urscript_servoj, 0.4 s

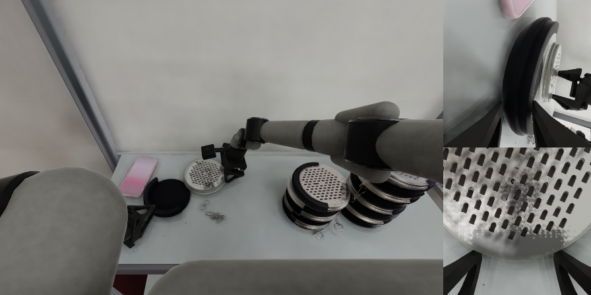R joints -53 1 -75 -47 6 20 -50, 541 30 18, -3 27 -96, 99 13 0, 69. L joints 2 85 -47 -111 133 0 -29, 388 260 21, 76 -48 -43, 36 -24 90, 28. Torso joints 710. Base. Camera 65 63 618, 71 -2 -71, -1 -100 2
servoj([-0.9168, 0.0256, -1.3044, -0.8193, 0.0986, 0.3459, -0.8754]) # right
rq_move(61) # right
servoj([0.0372, 1.4816, -0.8196, -1.9409, 2.3278, 0.0053, -0.5071]) # left
rq_move(176) # left
set_torso([0.710])
set_base([0.000, 0.000, 0.0000])

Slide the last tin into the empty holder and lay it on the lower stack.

servoj([-0.8983, -0.0375, -1.2523, -0.7400, 0.0194, 0.3238, -0.9158]) # right
rq_move(58) # right
rq_move(255) # left
set_base([0.000, 0.000, 0.0002])
